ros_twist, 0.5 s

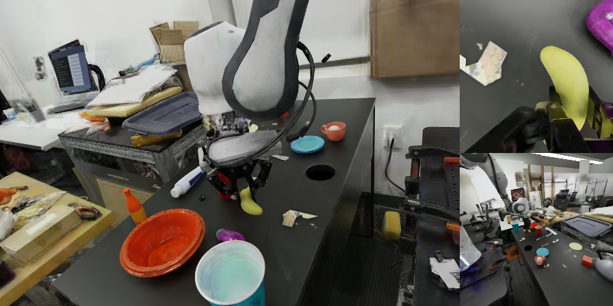R 502 170 64, -1 2 -100, 81 58 1, 26. Camera 219 548 433, 54 -70 -47, -84 -50 -23

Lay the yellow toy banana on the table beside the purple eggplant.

twist: {linear: {x: 0.000, y: -0.001, z: -0.039}, angular: {x: 0.00, y: 0.01, z: 0.00}}
gripper: {position: 0.000}
